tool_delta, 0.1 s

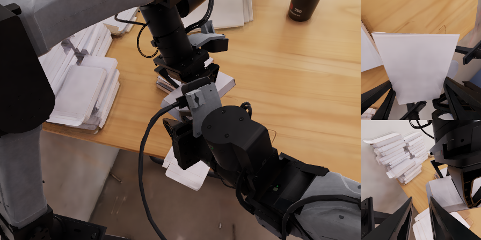R -51 418 220, -62 39 68, 79 26 56, 34. L -16 443 297, 27 90 -33, 61 -43 -67, 86. Camera 558, -9 88 46, 100 10 0

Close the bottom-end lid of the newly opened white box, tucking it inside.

R499492498501509489499 L500500500500500500498
